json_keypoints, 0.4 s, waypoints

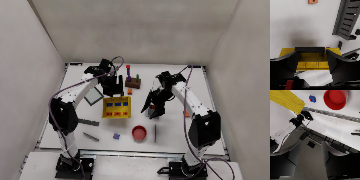R 231 -78 220, -23 61 -76, -37 -78 -51, 51. L 382 105 163, 27 -35 -90, -9 -94 33, 72. Camera -127 -36 968, 56 3 -83, 4 -100 -1
{"right": {"points": [258.5, -151.4, 311.0, 243.9, -50.9, 237.9, 217.6, -105.6, 202.0]}, "left": {"points": [349.6, 146.6, 270.7, 377.4, 61.9, 178.1, 386.0, 148.2, 147.5]}}

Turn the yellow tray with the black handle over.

{"right": {"points": [258.6, -151.3, 311.1, 243.7, -51.2, 237.7, 217.6, -105.4, 202.3]}, "left": {"points": [389.0, 116.0, 214.9, 386.6, 86.5, 95.9, 380.4, 136.6, 94.3]}}
